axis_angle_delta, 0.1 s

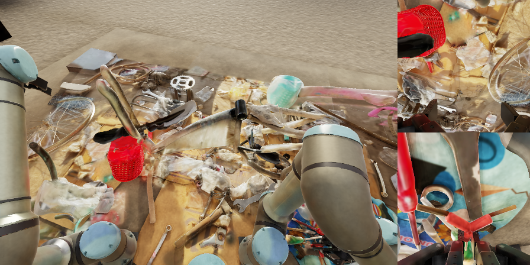R 33 -547 66, 16 57 -81, -96 27 0, 13. L 378 529 564, 46 0 -89, -1 100 0, 88. Camera -121 -48 960, 65 2 -76, 4 -100 1

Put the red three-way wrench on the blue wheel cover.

right position: -0.2 0.1 -1.7; rotation: 0.36 -0.61 0.70 0.5; gripper: 0.0
left gripper: 8.8
